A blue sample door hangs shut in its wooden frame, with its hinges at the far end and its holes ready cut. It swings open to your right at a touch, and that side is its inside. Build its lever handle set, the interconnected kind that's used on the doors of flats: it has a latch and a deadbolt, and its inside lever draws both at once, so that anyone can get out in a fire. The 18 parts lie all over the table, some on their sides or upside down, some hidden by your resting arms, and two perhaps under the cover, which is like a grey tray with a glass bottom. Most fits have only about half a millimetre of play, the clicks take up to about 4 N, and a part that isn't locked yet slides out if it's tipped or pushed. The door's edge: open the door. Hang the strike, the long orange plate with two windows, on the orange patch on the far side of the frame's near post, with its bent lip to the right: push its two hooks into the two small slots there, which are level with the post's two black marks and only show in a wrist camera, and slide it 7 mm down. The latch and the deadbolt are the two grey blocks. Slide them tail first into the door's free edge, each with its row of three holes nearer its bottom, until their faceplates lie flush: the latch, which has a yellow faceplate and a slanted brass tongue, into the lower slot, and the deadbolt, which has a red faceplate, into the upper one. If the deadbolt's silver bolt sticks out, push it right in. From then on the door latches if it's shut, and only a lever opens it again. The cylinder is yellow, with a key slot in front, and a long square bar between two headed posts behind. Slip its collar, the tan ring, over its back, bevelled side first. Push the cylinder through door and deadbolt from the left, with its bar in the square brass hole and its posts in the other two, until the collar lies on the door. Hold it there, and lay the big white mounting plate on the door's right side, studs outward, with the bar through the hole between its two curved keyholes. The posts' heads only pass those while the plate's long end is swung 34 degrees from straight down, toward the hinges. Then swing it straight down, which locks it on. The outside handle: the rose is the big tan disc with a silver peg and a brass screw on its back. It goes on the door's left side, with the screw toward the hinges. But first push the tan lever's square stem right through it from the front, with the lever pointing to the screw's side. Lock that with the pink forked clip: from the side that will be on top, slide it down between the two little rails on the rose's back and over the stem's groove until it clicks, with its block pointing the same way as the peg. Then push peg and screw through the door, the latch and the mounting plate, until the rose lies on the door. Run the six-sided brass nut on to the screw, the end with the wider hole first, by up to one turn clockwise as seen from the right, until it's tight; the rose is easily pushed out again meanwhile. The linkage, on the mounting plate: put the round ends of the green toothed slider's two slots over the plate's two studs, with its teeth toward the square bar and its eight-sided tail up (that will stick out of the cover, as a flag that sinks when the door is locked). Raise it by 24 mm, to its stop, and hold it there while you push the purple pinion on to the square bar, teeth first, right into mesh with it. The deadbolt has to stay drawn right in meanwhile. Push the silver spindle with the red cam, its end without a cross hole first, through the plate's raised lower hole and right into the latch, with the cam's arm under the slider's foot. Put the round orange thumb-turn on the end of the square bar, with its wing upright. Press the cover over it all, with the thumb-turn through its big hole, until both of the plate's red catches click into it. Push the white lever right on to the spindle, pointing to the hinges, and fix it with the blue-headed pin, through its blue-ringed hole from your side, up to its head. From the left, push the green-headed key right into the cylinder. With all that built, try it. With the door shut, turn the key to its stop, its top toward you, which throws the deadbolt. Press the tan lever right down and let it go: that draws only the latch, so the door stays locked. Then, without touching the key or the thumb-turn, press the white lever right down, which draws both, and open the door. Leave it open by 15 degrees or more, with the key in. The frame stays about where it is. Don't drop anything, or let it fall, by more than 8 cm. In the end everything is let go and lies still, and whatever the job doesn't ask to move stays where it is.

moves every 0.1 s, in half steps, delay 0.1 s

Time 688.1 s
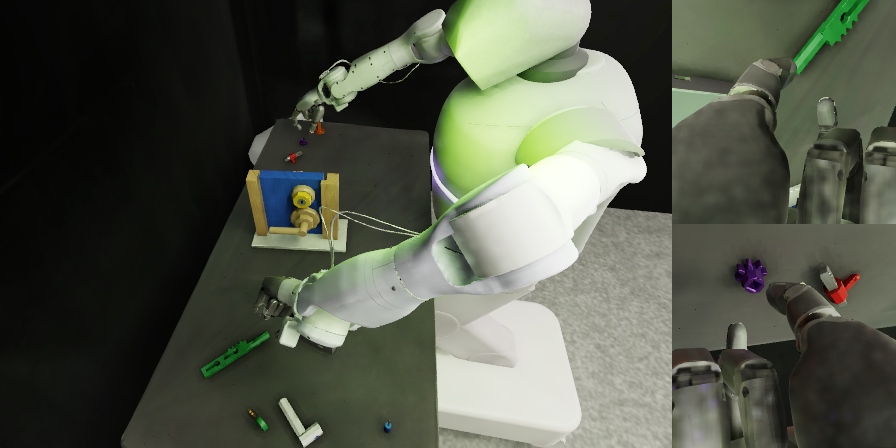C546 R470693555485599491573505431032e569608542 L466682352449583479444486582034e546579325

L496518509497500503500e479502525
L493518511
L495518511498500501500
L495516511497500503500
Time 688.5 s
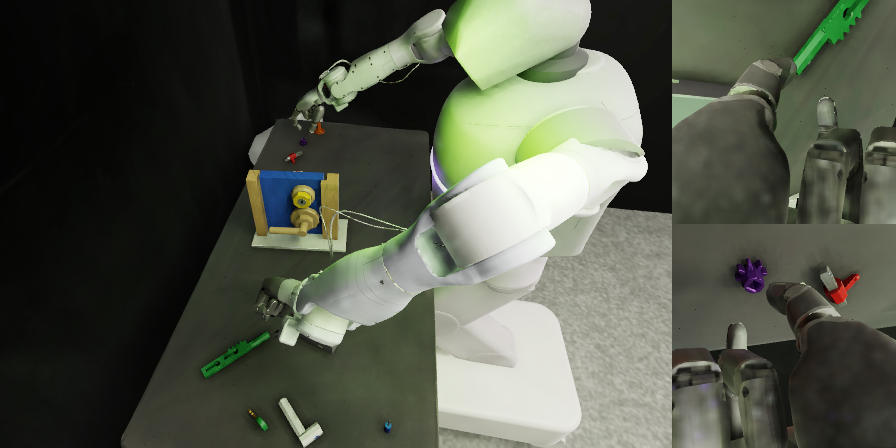C546 R470693555485599491573505431032e569608542 L464686355448582478444487582034e542580329

L496514509
L496514507
L496512507498500501500
L498510506e487502519
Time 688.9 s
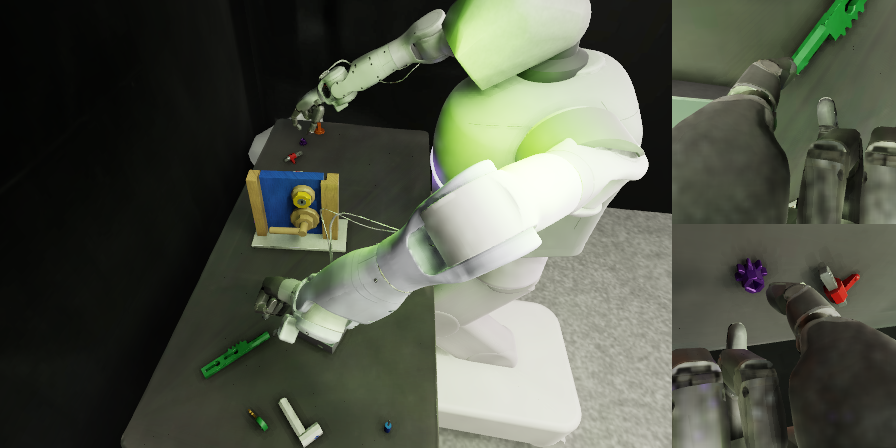C546 R470693555485599491573505431032e569608542 L463689357446581476444487582034e540582331

L498510506e487500519
L497506503
L499506504499500502500
L499506504
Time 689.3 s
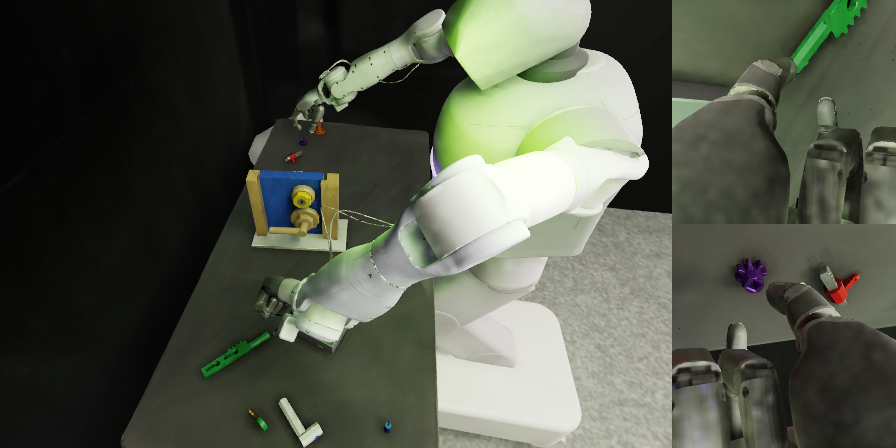C546 R470693555485599491573505431032e569608542 L463690358446580476444487582034e538583334

L499508504
L497506503
L497506503
L497506503498500501500
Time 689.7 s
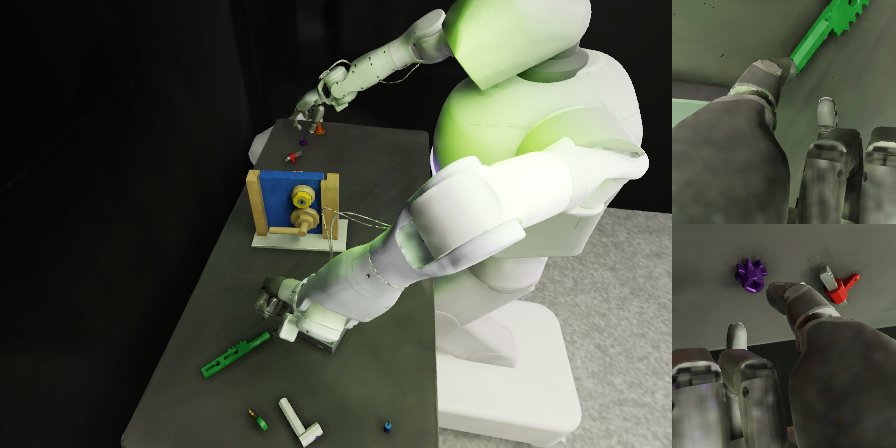C546 R470693555485599491573505431032e569608542 L463691358445580476445487582034e538584335

L499506504
L499506504
L499508504
L497506503
